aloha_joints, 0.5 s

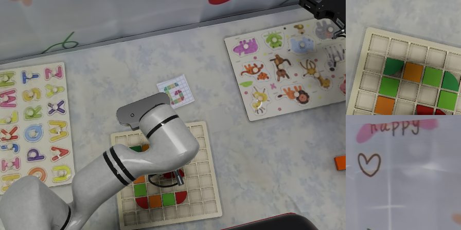R joints 10 115 -55 -86 -109 -50 122, 519 -332 239, 94 24 -24, 24 -97 -2, 64. L joints -61 -117 121 78 133 98 -257, 271 32 58, 0 0 -100, 13 -99 0, 32. Camera 127 58 976, 27 -7 -96, -24 -97 0
[-1.066, -2.047, 2.117, 1.368, 2.314, 1.718, -4.484, 0.49, 0.172, 2.012, -0.966, -1.507, -1.904, -0.880, 2.123, 1.00]

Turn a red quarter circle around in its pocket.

[-1.040, -2.005, 2.203, 1.366, 2.274, 1.634, -4.554, 0.48, 0.172, 2.012, -0.966, -1.507, -1.904, -0.880, 2.123, 1.00]
